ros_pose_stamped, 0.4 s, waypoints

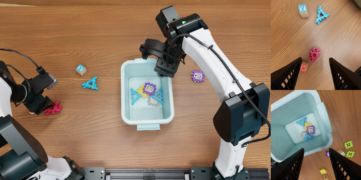R 364 -60 167, 4 15 -99, 94 -35 -2, 60. L 269 362 110, 20 -26 -94, -72 -69 4, 68. Camera 13 33 896, 34 1 -94, 0 -100 -1
right_pose: {position: {x: 0.3644, y: -0.0601, z: 0.1666}, orientation: {x: -0.820, y: -0.566, z: -0.059, w: 0.052}}
right_gripper: {position: 0.0605}
left_pose: {position: {x: 0.2695, y: 0.3619, z: 0.1097}, orientation: {x: 0.907, y: -0.386, z: 0.147, w: 0.083}}
left_gripper: {position: 0.0679}

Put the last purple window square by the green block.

right_pose: {position: {x: 0.3443, y: -0.0124, z: 0.0758}, orientation: {x: -0.750, y: -0.656, z: -0.042, w: 0.078}}
left_pose: {position: {x: 0.2696, y: 0.3618, z: 0.1097}, orientation: {x: 0.906, y: -0.387, z: 0.148, w: 0.083}}
left_gripper: {position: 0.0678}
